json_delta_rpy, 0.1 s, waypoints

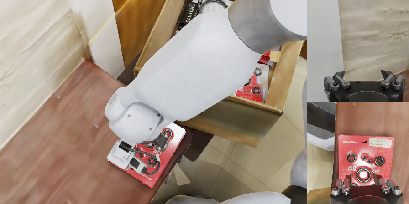R 311 -85 36, 3 -10 -99, 91 41 -1, 51. L 421 341 152, 94 -23 -27, -24 -97 1, 90. Camera 148 32 857, 28 -22 -94, -61 -79 0

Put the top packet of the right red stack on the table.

{"right": {"position": {"x": 20.4, "y": -104.3, "z": 90.0}, "rotation": {"roll": 1.2, "pitch": -0.7, "yaw": -11.5}, "grip": 0.58}}
